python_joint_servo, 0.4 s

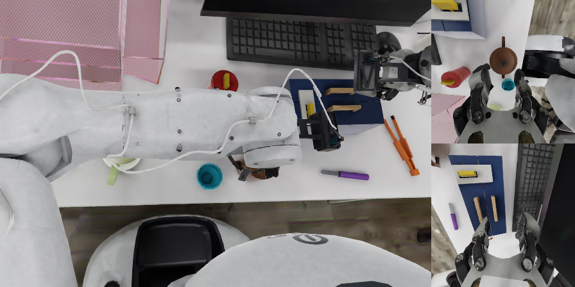R joints -131 32 117 -101 -37 -38 16, 441 -297 185, 24 31 -92, 97 -1 25, 61. L joints 14 -75 -1 -105 23 3 -67, 282 -98 144, 3 -38 -93, -100 -8 0, 47. Camera 151 189 851, 20 -24 -95, -4 -97 24
right.servo_j([-2.279, 0.558, 2.035, -1.770, -0.652, -0.671, 0.280])
right.gripper.move(0.061)
left.servo_j([0.251, -1.307, -0.015, -1.839, 0.406, 0.057, -1.171])
left.gripper.move(0.047)

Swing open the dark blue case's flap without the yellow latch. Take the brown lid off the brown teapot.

right.servo_j([-2.306, 0.576, 2.031, -1.762, -0.661, -0.640, 0.259])
right.gripper.move(0.060)
left.servo_j([0.256, -1.318, 0.001, -1.818, 0.415, 0.053, -1.151])
left.gripper.move(0.046)
